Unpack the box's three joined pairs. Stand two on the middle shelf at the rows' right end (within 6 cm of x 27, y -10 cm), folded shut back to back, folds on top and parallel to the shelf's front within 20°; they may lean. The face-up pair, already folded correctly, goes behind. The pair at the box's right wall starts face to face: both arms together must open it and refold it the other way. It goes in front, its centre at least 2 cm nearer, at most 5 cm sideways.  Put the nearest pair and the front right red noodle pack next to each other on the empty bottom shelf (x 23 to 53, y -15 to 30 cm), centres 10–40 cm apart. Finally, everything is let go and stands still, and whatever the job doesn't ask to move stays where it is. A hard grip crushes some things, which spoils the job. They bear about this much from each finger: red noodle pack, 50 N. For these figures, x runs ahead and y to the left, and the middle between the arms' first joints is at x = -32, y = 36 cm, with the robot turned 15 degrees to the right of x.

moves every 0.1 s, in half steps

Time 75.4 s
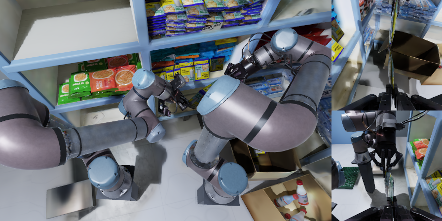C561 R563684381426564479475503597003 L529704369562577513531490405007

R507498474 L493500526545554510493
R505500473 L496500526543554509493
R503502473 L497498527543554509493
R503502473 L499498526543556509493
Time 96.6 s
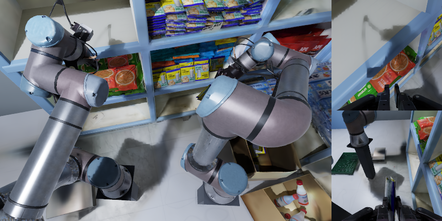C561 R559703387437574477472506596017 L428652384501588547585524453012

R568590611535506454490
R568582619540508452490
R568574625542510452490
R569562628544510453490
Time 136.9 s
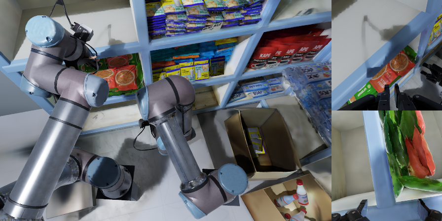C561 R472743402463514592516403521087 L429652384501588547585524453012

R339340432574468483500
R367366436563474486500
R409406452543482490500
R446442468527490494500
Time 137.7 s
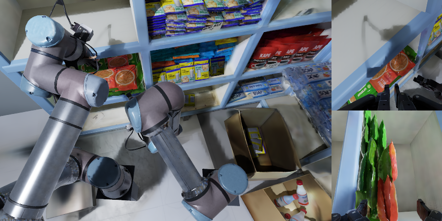C561 R451722393450487586507401489087 L429652384501588547585524453012

hold
hold
hold
hold
R496500510500500500460
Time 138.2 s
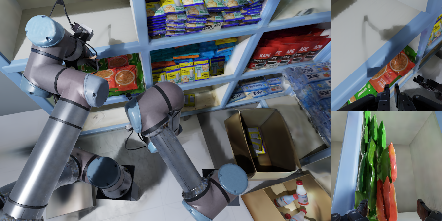C561 R451722393450486586507401488087 L429652384501588547585524453012

R491498516500500500460
R491500516500500500460
R490498520
R490498523500500500461
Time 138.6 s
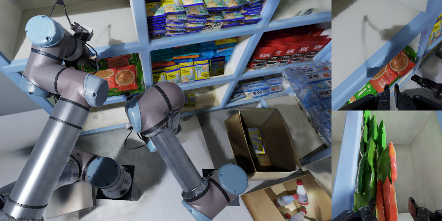C561 R450722394450486585507401488055 L429652384501588547585524453012

R490498523500500500476
R490498523500500500489
R489498522500500500490
R490498520
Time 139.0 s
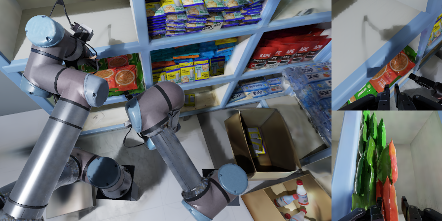C561 R448721397450486585507401488038 L429652384501588547585524453012

R491498519
R493498517
R493498517
R494498516
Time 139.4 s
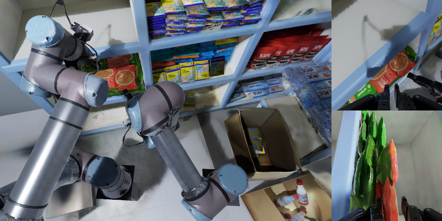C561 R447721399450486585507401488038 L429652384501588547585524453012

R495498514
R494498513
R495498512
R496500510
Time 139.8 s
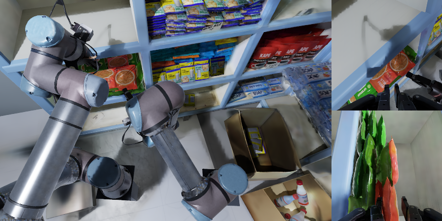C561 R446721400450486585507401488038 L429652384501588547585524453012

R496500510
R498500509
R498500509
R498500509
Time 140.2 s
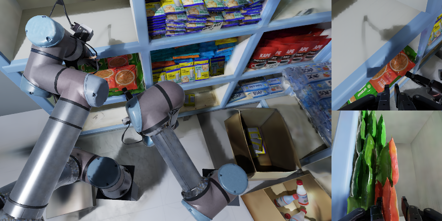C561 R446721401450486585507401488038 L429652384501588547585524453012

R498500509
R496500510
R496500510
R496500510
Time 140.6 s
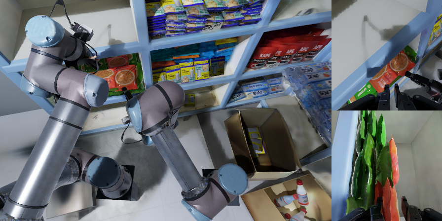C561 R445720402450486585507401488038 L429652384501588547585524453012

R498500509
R498500509
R499500507
R500500506
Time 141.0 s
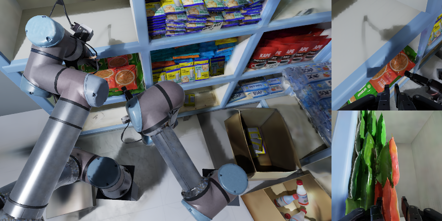C561 R445720403450486585507401488038 L429652384501588547585524453012

R502500504
hold
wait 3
R500500500500500500462
R499500499500500500462
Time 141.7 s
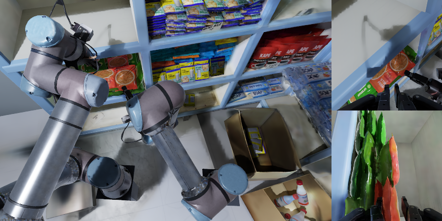C561 R445720403450486585507401488038 L429652384501588547585524453012

R499500499500500500462
hold
R499500499500500500473
R499500499500500500485
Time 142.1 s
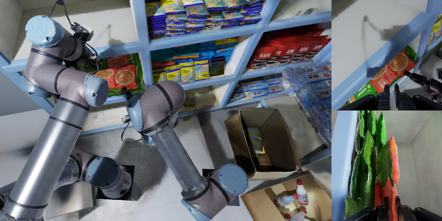C561 R445720403450486585507401488015 L429652384501588547585524453012

R499500499500500500485
R508500494500500500485
R523500483
R531500480
R529500483
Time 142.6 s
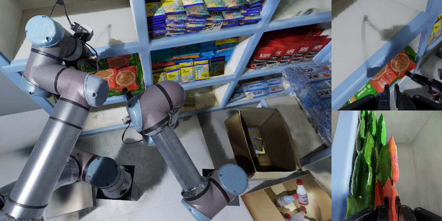C561 R446720402450486585507401488015 L429652384501588547585524453012

R522500487
R514500494
R508500497
R506500500
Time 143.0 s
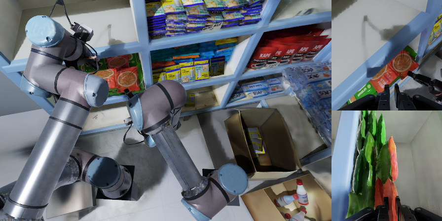C561 R448721400450486585507401488015 L429652384501588547585524453012

hold
hold
hold
hold
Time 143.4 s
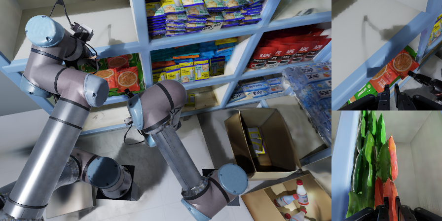C561 R449720400450486585507401488015 L429652384501588547585524453012

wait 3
R501498487499500499490
R508494451494498498490
R521486401488498495490
R537476346483496493490
R557466302480496490490
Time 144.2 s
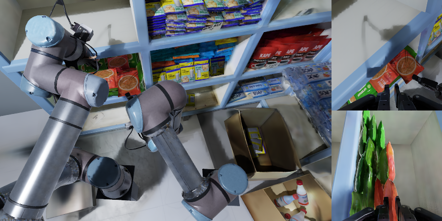C561 R451719391449491586505400492015 L429652384501588547585524453012

R577458277477496487490
R590452275478496486490
R593454296481496486490
R580462341485496490490
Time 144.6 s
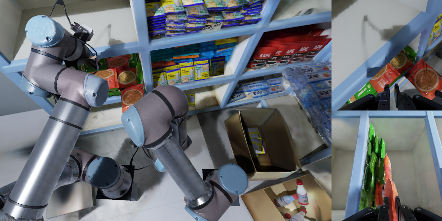C561 R459715367448500585500400500015 L429652384501588547585524453012

R557474393491496492490
R534484437494498495490
R518490468
R509494484
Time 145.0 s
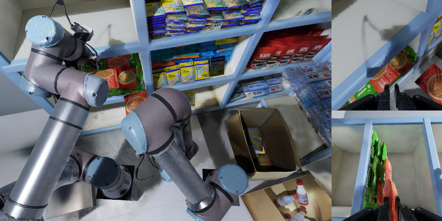C561 R466711355447505585497400504014 L429652384501588547585524453012

R504498493
R501500496
hold
hold
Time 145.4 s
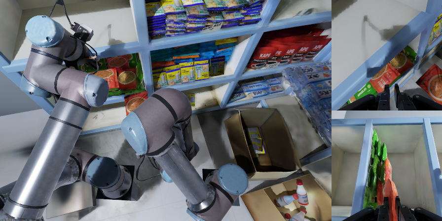C561 R467711354447506584497400505014 L429652384501588547585524453012

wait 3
R517538529493508493490
R572634593473532473490
R659758652447560448490
R652740640449556452490
R625690603461546463490
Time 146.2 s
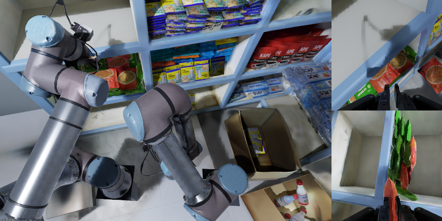C561 R476729366461523589486403518014 L429652384501588547585524453012

R683736592448556454490
R644680564460544464490
R700730555446556455490
R658676533458542466490
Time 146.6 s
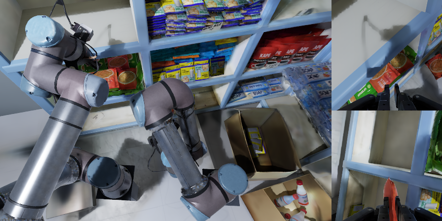C561 R497757377489547588475413543014 L429652384501588547585524453012

R651662519458540469490
R605610508472526478490
R570572503481518486490
R540540500488510492490
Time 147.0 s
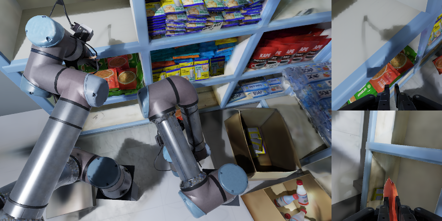C561 R511771379504558582473422557014 L429652384501588547585524453012

R521522500496506496490
R511512499
R507506498
R504504498
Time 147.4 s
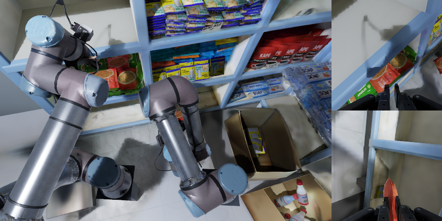C561 R513774379508559580473424559014 L429652384501588547585524453012

hold
hold
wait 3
R495506509499498501490
R485526529499496504490
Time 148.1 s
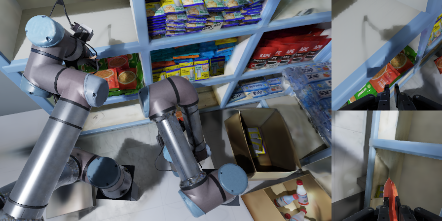C561 R514774379508559580473424559014 L429652384501588547585524453012

R471556560501492511490
R458590596501486517490
R448622631503482524490
R446646658506476529490
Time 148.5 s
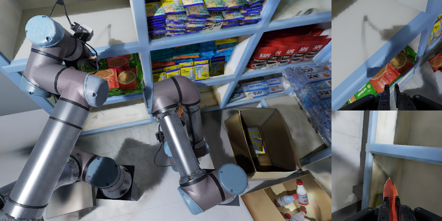C561 R510781387501559581475422558014 L429652384501588547585524453012

R450662677509472532490
R460668687513468533490
R477666686519466533490
R492658675522466530490
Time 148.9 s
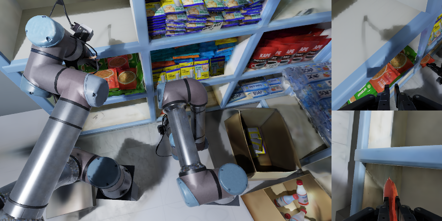C561 R504801409484555582480417552014 L429652384501588547585524453012

R509646655524466527490
R522630632525468523490
R529610606524470518490
R529588579522476514490
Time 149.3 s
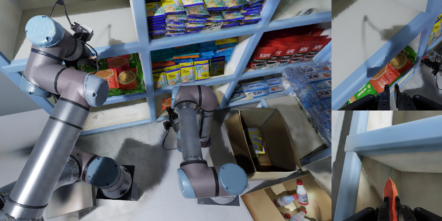C561 R505819429465542584483409539014 L429652384501588547585524453012

R526564552516482509490
R517542532512488505490
R511524518506494502490
R506514508
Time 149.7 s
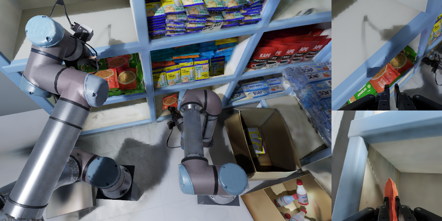C561 R507825434459536584484407533013 L429652384501588547585524453012

R503508503
R501506501
hold
hold
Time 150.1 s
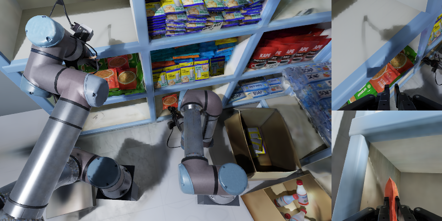C561 R508826434459536584484407532013 L429652384501588547585524453012

hold
hold
R500500500500500500514
R500498500500500500514
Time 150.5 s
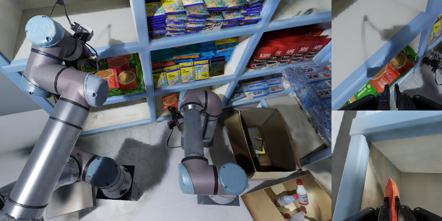C561 R508826434459536584484407532013 L429652384501588547585524453012

R500498500500500500514
R500498500500500500514
R500498500500500500511
hold
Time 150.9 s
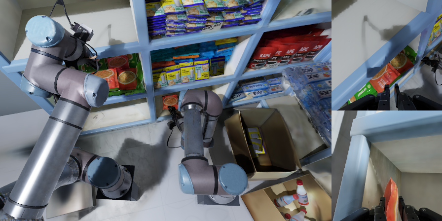C561 R508826434459536584484407533027 L429652384501588547585524453012

hold
hold
R505490467
R512470393
R516444325
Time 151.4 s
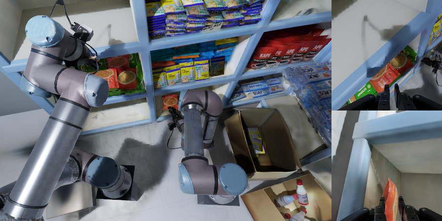C561 R508825429459536584484407533027 L429652384501588547585524453012

R515432311
R511446346
R505462398
R502478443
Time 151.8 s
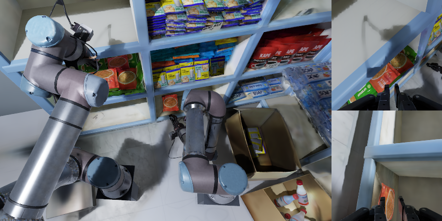C561 R510818411459536584484407532027 L429652384501588547585524453012

R502492470
R500498484
R499502492
hold
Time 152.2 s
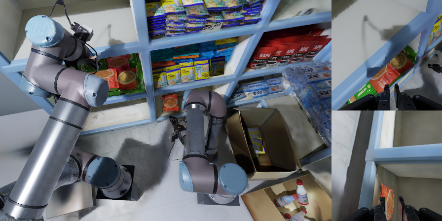C561 R510817408459536584484407532027 L429652384501588547585524453012

hold
R499502504
R500502506
R500502506
hold
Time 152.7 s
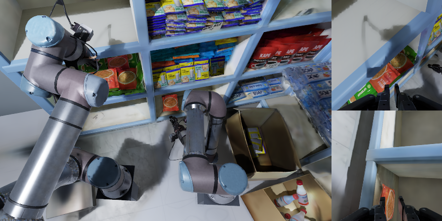C561 R510817408459536584484407533027 L429652384501588547585524453012

hold
hold
hold
hold
R500498500501500501540 L500500500500500500540
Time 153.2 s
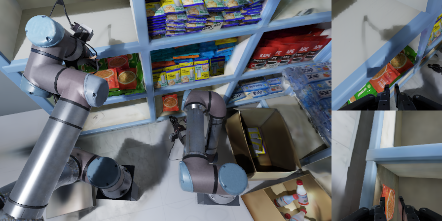C561 R510817408459536584484407533027 L429652384501588547585524453012

R500498500501500501540 L500500500500500500540
R500498500501500501540 L500500500500500500540
R500498500500500500540 L500500500500500500540
R501500499500500500540 L500500500500500500540
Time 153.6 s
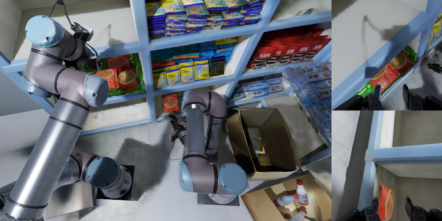C561 R510817408459535584485407532051 L429652384501588547585524453043

R501502499500500500536 L500500500500500500540
R501502499500500500522 L500500500500500500536
R501502499500500500520 L500500500500500500536
R500502497499500499514 L500500500500500500521
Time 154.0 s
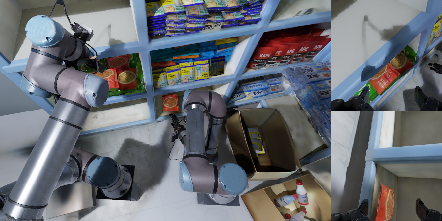C561 R510817408459535584485407532086 L429652384501588547585524453085

L500500500500500500505
hold
hold
hold
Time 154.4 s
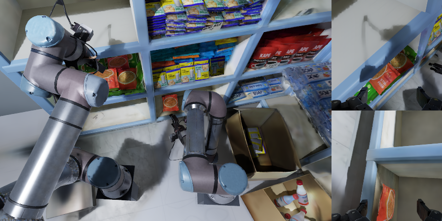C561 R510817407459536584484407533087 L429652384501588547585524453088

hold
R499498504
R500498503
hold
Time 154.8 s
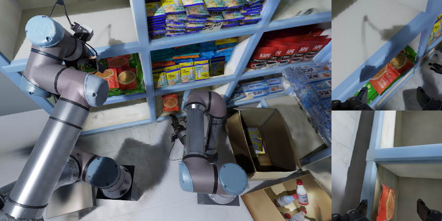C561 R510817408459536584484407533087 L429652384501588547585524453088

hold
hold
hold
hold
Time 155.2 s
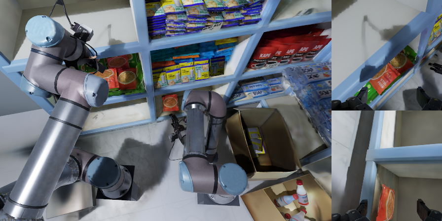C561 R510817408459536584484407533087 L429652384501588547585524453088

hold
hold
hold
hold
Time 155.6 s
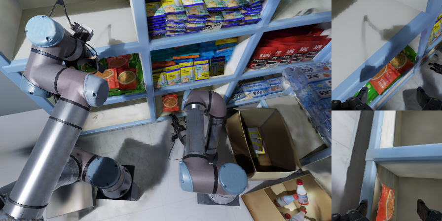C561 R510817408459536584484407532087 L429652384501588547585524453088

done
